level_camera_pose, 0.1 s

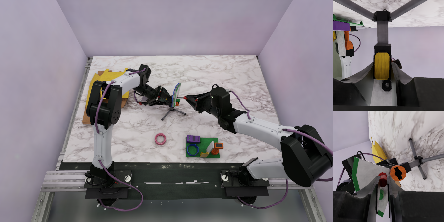R 114 688 450, -41 47 78, 18 88 -43, 13. L 22 746 465, 76 61 -19, 26 -2 97, 26. Camera 848, 0 88 48, 100 0 0
R529672362459547578518588457013 L505686366576561481526498597026

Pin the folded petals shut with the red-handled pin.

R528671362457546578517589457000 L506687366576561480527498596000
